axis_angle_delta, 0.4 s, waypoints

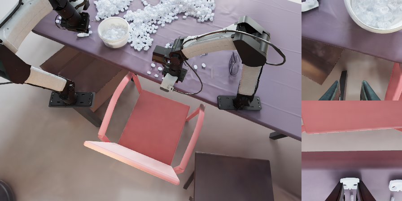R 110 -89 13, 0 -2 -100, 40 92 -2, 15. L 241 312 205, 29 -5 -96, -14 -99 1, 22. Camera -316 11 812, 37 1 -93, 3 -100 0

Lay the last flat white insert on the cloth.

right position: 0.0 0.2 0.2; rotation: 0.83 -0.33 0.45 0.2; gripper: 3.2
left position: 0.0 0.0 0.0; rotation: 0.76 0.60 -0.25 0.1; gripper: 2.2
